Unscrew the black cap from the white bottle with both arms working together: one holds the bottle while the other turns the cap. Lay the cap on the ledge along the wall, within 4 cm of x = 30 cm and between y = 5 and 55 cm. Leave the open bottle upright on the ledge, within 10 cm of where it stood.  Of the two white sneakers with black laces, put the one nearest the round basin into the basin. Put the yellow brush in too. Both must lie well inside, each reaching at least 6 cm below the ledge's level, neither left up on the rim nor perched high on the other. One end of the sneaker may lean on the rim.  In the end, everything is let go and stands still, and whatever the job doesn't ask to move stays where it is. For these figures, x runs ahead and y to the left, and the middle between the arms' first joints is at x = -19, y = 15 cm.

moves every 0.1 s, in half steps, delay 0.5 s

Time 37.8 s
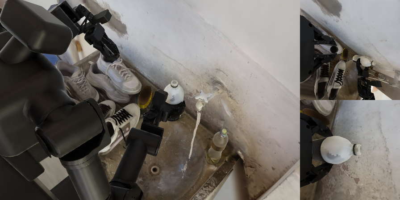C555 R529755433549536579585499448093e469707304 L460726468556582488479500402031e360700442

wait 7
R502502499500500500514
R502502499500500500511
R502502499500500500510
R498508496498500501506
R498508496
R499508498
R499506498
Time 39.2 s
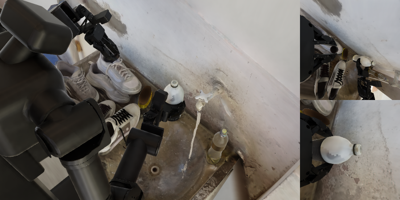C555 R529754434549535579585499448098e470707304 L460727468556582488479500402031e360700442

hold
hold
hold
hold
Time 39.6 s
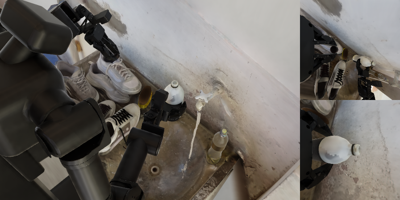C555 R530754434549536579585499448103e470707304 L460727468556582488479500402031e360700442

hold
R487490480498500501500
R475482459495498503500
R465478446493498504500
R461476441493498504500
R467482454495498503500
R460486462488496504500
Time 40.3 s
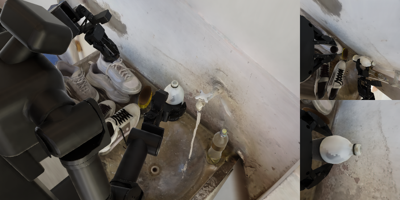C555 R528754432549536579585499448103e469706301 L460727468556582488479500402031e360700442

R447486467483494506500
R436488490479492511500
R433498510475490513500
R436494533476490510500
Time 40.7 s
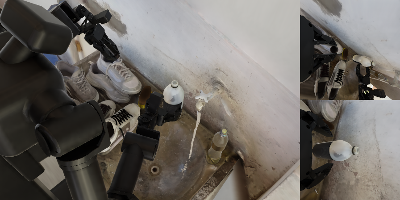C555 R522750423547541578586499449103e469703292 L460727468556582488479500402031e360700442

R441496542476490510500e495536586
R458492537484492508500
R464496539484494508500
R455510539474492511500
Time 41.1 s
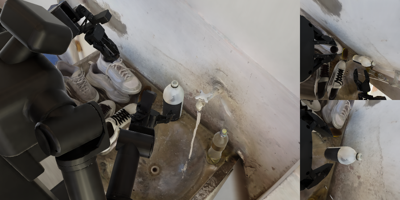C555 R511750418540556573588497453103e469701289 L460727468556582488479500402031e360700442

R467500537484494508500
R482502539488494506500e519502571
R482522531480492510500e524498578
R487516536481492507500
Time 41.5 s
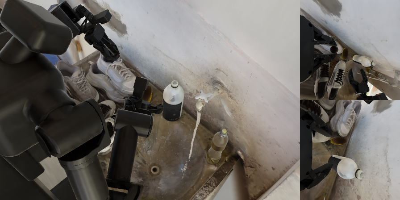C555 R498752424530572563592496460103e468707305 L460727468556582488479500402031e360700442

R492510533487496505500
R496512527489498505500
R498512519491498505500e530488536
R501508515493498504500e537486524
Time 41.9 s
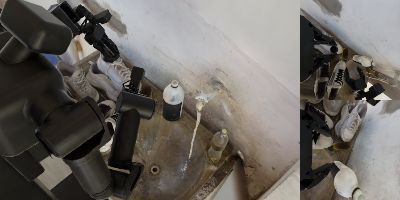C555 R491755430521582553594498466103e469709321 L460727468556582488479500402031e360700442

R510512511491498500500
R504508512494498501500
R497506513495498503500
R497508513495498503500e528486519
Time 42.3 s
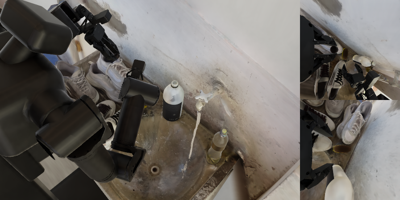C555 R488758435516587547595499469103e470708332 L460727468556582488479500402031e360700442

R498504510e532486510
R512504501
R504502500
hold
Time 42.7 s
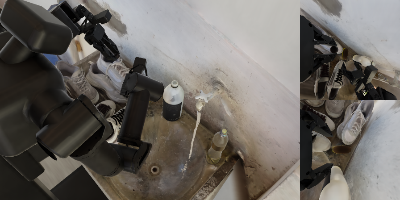C555 R489760437514590542596499470103e475706337 L460727468556582488479500402031e360700442

hold
hold
R508518512498492501469
R514534522498484501469
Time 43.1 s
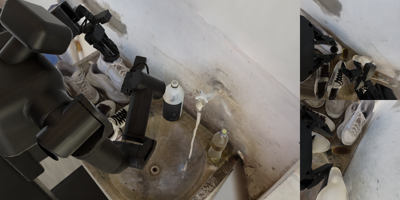C555 R488761439512590541596500471103e479704339 L460727468556582488479500402031e360700442

R523544527498482496473
R521548528500484496486e566460515
R513532516498490496500e548468511
R515530508498496496500
R505528518
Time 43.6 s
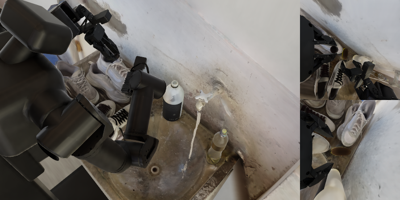C555 R489764441509591541597502476086e483702340 L460727468556582488479500402031e360700442

R504532512
R498518510
R499514507
R498514510e506490512
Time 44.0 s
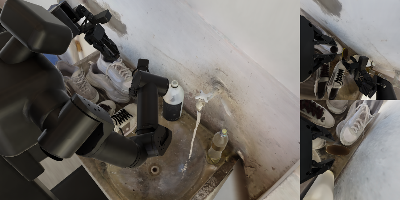C555 R491771445507591542599500483073e492697342 L460727468556582488479500402031e360700442

R500514509e509490513
R505514506
R503514505
R499514507
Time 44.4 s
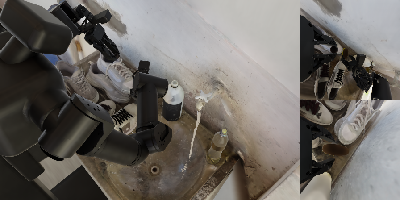C555 R492777447507590542599500483073e493696344 L460727468556582488479500402031e360700442

R497512508
R498506505
hold
hold
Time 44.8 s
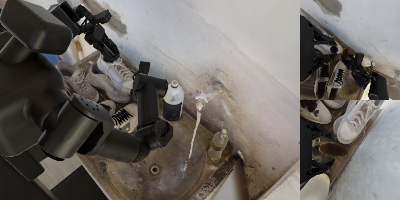C555 R493780448507591542599500483073e493695346 L460727468556582488479500402031e360700442

hold
hold
hold
hold
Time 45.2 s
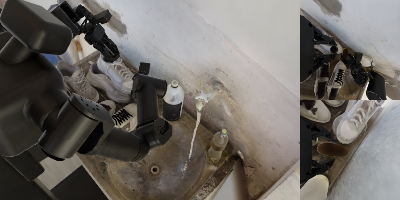C555 R492781449507591542599500483073e493695347 L460727468556582488479500402031e360700442

R500500500500498500460
R500500500500498500460
R502500499499500498460
R501502497499500498460
R501502497500500500460
R501502497498500501460
R509490486
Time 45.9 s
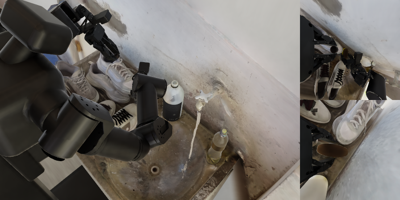C555 R492781450506590542599500484050e493695347 L460727468556582488479500402031e360700442

R519478475
R519446472
R511422474
R504444491
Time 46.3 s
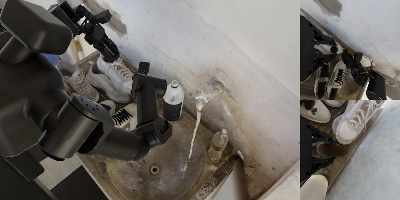C555 R492781450507590542599500484050e493695347 L460727468556582488479500402031e360700442

R503480501
hold
hold
R497496504
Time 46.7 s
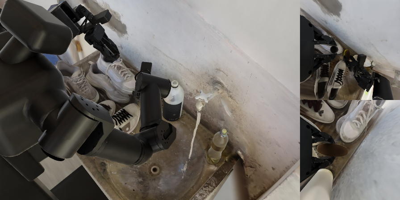C555 R495772443507591540599500484049e496694343 L460727468556582488479500402031e360700442

R497496504
hold
hold
hold
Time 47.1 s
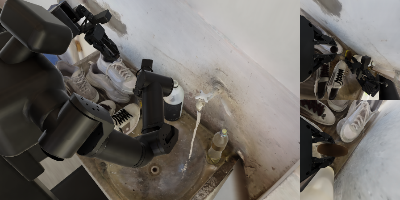C555 R495770443507591541599500484049e496695339 L460727468556582488479500402031e361700442

hold
R502490477500506496490 L511510495501496502490
R502484452497512490490 L523520488500494504490
R500490430494514492490 L533524481500496504490
R502494425494514492490 L535524484502496504490
R506496436496512493490e498510452 L528520485502496504490
R504502437495510496490e505502448 L530520484500496504490
R513504428494510492490 L533522485500496504490e545514482
R510506427496510493490 L535524484500496504490e548516475
R510512427497508495490 L536528475500496504490
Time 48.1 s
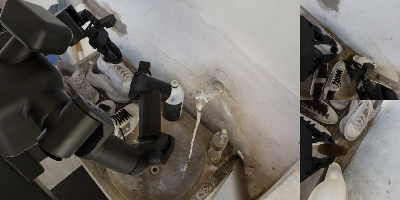C555 R497766432518591537596491475049e494698333 L465732465554584491483500401031e365701442

R514518426495508496490 L534526478501494506490
R517518424495508496490 L536524482500496504490
R515518425496506497490e508484433 L536522484502496504490e546510472
R517518424495506496490e507480431 L534524483501494506490e547512465
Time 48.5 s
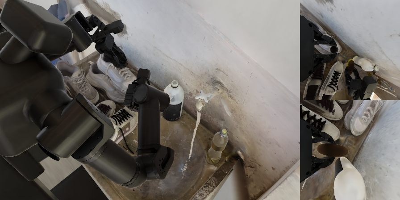C555 R498766419525591534594486468049e493699322 L471737462551586493487499401031e373703440

R517518424495506496490 L536526475498496505490
R515520425497506495490 L536526479500496504490
R519520423497506495490 L534526483500494504490
R513520424495506496490 L534528483500494504490
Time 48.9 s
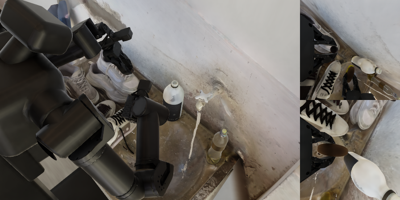C555 R501768407529591531592483464049e492699311 L476742459548587495490500400031e380704436

R516526426495506496490 L536534484500496504490
R516534431496506497490 L536542484500496504490
R516536435495506496490 L533540485500494504490e539502453
R515544443495506496490 L530546484500494504490e537500454
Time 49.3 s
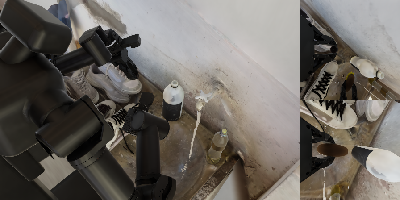C555 R505771393533590528589479460049e493695298 L483747456545589497494499400031e389706430

R516554447496504497490 L532556484500496504490
R516556447495504498490 L528556484497496504490
R516560452495504498490e482504487 L526550493
R517566458e478510493 L522550500502498504490
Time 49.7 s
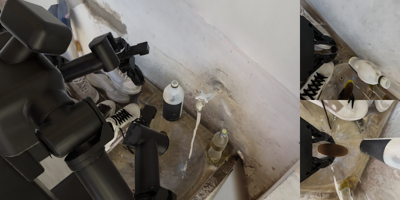C555 R510776378538589525586475456049e493690287 L490756453541591500498500400031e397706423

R512566462497504499490 L519550502
R514566466496504497490 L519546502
R508566471 L513544504
R505558475497502499490 L509538504501498502490
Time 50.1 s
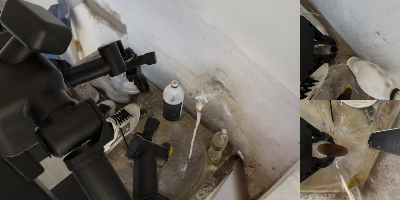C555 R514787370541588523585473454049e491688284 L496768449539592500501499400031e402705420

R506536486 L505522504
R503530492 L505506504
R504530495
R502530495 Le495496521
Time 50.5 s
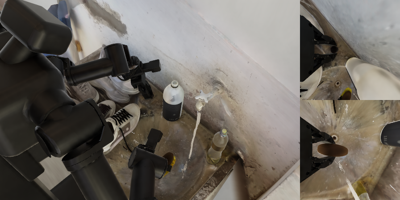C555 R516798364542588521583471453049e488690283 L499777449538592500501500400031e404704422

R502524495 Le494496523
R503518496 L497496513
R503516496 L499498503
R501514497
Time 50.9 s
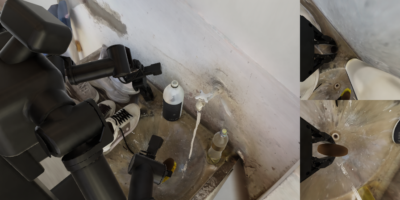C555 R517807362543588520583471452049e486693285 L500781449537593501502500400031e405703423

R503512496
R501512497 Le494494523
R504512498 Le493494526
R501510497 L499498512
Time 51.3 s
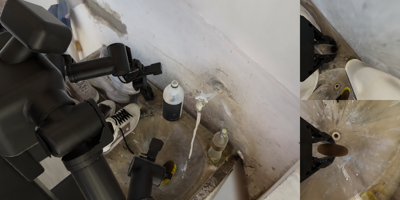C555 R518811361543588520583471452049e485694287 L500781450538593501502501400031e405703425

R501504497
L500500496
L500500496
hold
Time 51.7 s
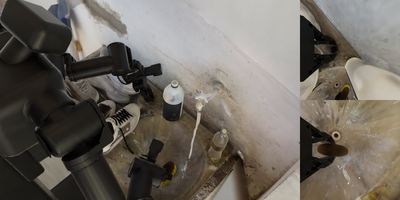C555 R518813361543588520583471452049e484695288 L500781449537593501502500400031e404703427

hold
R500502500500500500524 L500500500500500500525
R500502500500500500524 L500500500500500500525
R500500500500500500521 L500500500500500500523
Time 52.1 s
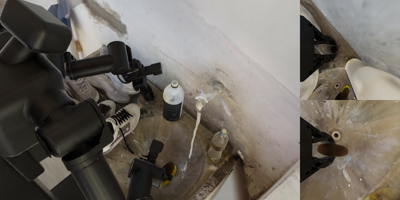C555 R518813361543588520583471452049e484695288 L500781449538593501502500400031e404702428

R500500500500500500510 L500500500500500500510
hold
hold
hold
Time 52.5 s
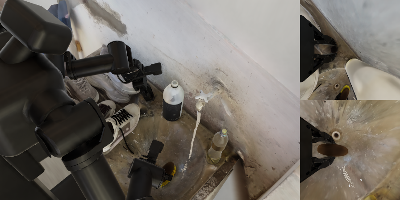C555 R518813361543588520583471452057e484695288 L500781449538593501502500400039e404702428

hold
hold
hold
hold
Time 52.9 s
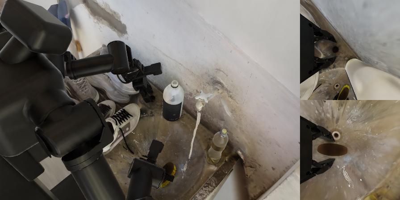C555 R518813361543588520583471452072e484695288 L500781449538593501502500400055e403702429

hold
R496474502499502503531 L488476499
R496446505498502505531 L479450499
R498416510497504508525 L471428504500500496500
R497402508497504511511 L462418506501502493500
R491392518498504510500 L451412514500502487500
R488392520497504508500 L446410521500504482500
R471400531498504510500 L435414531501504479500
R464406534497504511500e486520516 L431416533500504478500
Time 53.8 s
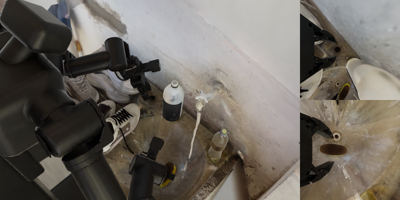C555 R516804361539591517583473451101e487692286 L497772449538593501502500400055e399703431

R448412547497506513500e475540535 L428418535500502478500
R441418555500508513500 L428420535501502475500
R447434550499504512500 L455458521502502486500
R458446542500504509500 L477496507
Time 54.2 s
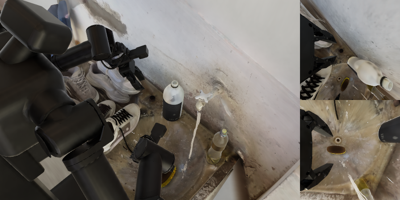C555 R511784364532594512583479449104e490690284 L487753453549587499499500400055e384704436

R458452537499504507500 L495504496
R473468525e557472515
R477468521497498504500e587448521
R464458525497500508500
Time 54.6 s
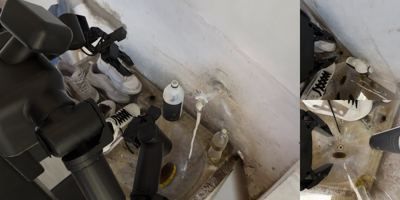C555 R501769371523597509583485446104e488694289 L477738459562579499497500400055e369703438

R464450530496500506500
R480466522e568446540
R480470522498500501500e555454546
R461466529498502505500
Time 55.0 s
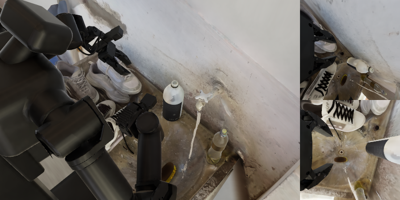C555 R492761378518598507582489443104e495692295 L475738459562579499497501400055e366703438

R452460538498500505500
R472474524e535462551
R473482525499498503500
R455482530496502506500
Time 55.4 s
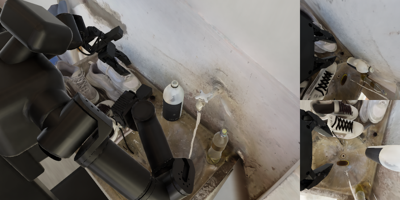C555 R484753383511599504581493442104e511681305 L475738459562579499497500400055e366703438

R443482538499502507500e513484574
R468488525
R473490518498500501500
R469494518497502504500e502490544
